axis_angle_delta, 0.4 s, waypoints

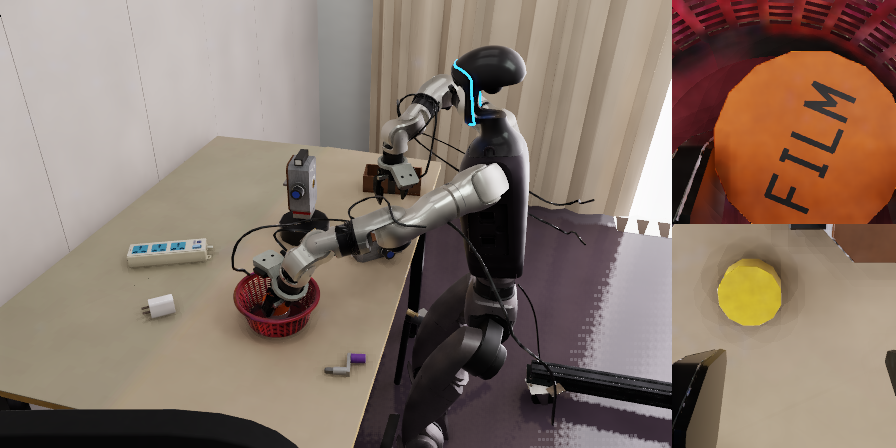R 237 -77 97, 0 -3 -100, 71 70 -2, 59. L 355 322 18, 43 -20 -88, -41 -91 1, 54. Camera -97 1120 756, 32 -80 -51, -93 -37 0

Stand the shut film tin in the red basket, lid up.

right position: 2.2 -1.3 1.2; rotation: 0.04 -0.79 0.61 7.8; gripper: 8.1
left position: -0.2 0.1 -0.2; rotation: 0.81 0.04 0.58 0.2; gripper: 7.4
